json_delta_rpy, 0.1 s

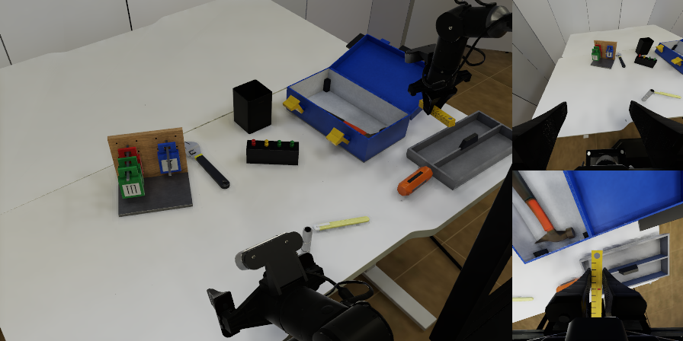R 317 -333 133, 6 -8 -99, -27 -96 6, 16. L 102 313 228, 85 2 -53, -1 -100 -7, 100. Camera -230 524 803, 61 -41 -68, -56 -83 0

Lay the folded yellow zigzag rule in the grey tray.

{"right": {"position": {"x": -6.9, "y": -23.7, "z": -5.9}, "rotation": {"roll": -0.7, "pitch": -1.0, "yaw": -9.9}, "grip": 0.00}}
